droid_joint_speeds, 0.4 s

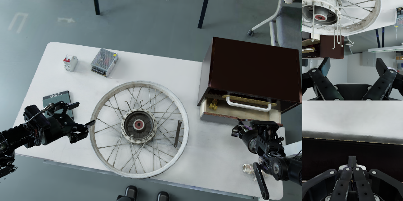R joints 76 -30 -57 70 -43 -22 0, 455 -336 73, 63 9 -77, -14 99 0, 0. L joints -48 82 4 -118 103 14 -2, 344 257 245, 68 -51 -53, 59 81 -1, 87. Camera 155 -5 950, 36 7 -93, 18 -98 0

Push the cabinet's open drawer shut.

[-0.12, 0.14, 0.11, -0.35, 0.10, 0.07, 0.04, 1.00, 0.00, 0.00, 0.00, 0.00, 0.00, 0.00, 0.00, 0.00]
